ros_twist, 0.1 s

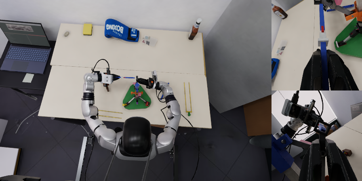R 368 10 196, 12 97 22, 83 3 -55, 7. L 375 135 207, 29 -84 -46, -86 -2 -51, 7. Camera -13 14 1079, 33 1 -94, 6 -100 1

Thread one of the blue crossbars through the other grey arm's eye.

right_twist: {linear: {x: 0.000, y: 0.000, z: 0.000}, angular: {x: 0.00, y: 0.00, z: 0.00}}
right_gripper: {position: 0.000}
left_twist: {linear: {x: 0.001, y: 0.000, z: -0.003}, angular: {x: 0.03, y: 0.01, z: 0.04}}
left_gripper: {position: 0.000}
